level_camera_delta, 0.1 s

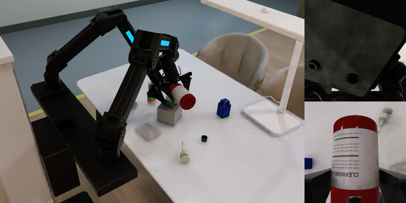R 121 700 1035, 36 87 -33, -88 20 -43, 63. L 85 762 1099, 52 62 -59, -75 0 -67, 58. Camera 871, 0 57 82, 100 0 0

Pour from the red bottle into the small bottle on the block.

R504491496497499498487 L500500500500500500501
